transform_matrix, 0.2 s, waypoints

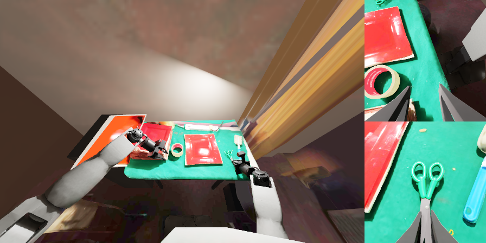R 452 -304 17, 71 17 -68, 24 -97 0, 12. L 430 164 163, -21 -68 -70, -96 28 1, 40. Base. Camera 159 59 742, 69 0 -72, 0 -100 -1
right matrix: 0.664 0.238 0.709 0.452 0.162 -0.971 0.174 -0.304 0.730 -0.001 -0.683 0.017; gripper: 0.012
left matrix: -0.190 -0.960 -0.207 0.430 -0.676 0.281 -0.681 0.164 0.712 0.010 -0.702 0.163; gripper: 0.040
base: 0.000 0.000 0.000

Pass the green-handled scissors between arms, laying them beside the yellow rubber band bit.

right matrix: 0.664 0.238 0.709 0.452 0.163 -0.971 0.173 -0.304 0.730 0.001 -0.684 0.017; gripper: 0.032
left matrix: -0.189 -0.960 -0.208 0.430 -0.676 0.281 -0.681 0.164 0.712 0.012 -0.702 0.163
